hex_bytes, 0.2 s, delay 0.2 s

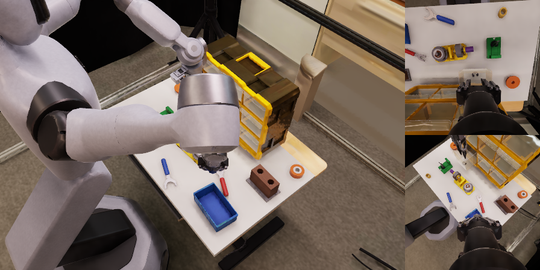R 31 958 613, 1 97 26, 100 0 -4, 0. L -21 1041 991, 7 100 6, -60 0 80, 41. Camera 1128, 0 78 63, 100 0 0

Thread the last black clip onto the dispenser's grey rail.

800800800800800800FFF8148088A27FF7E580187E
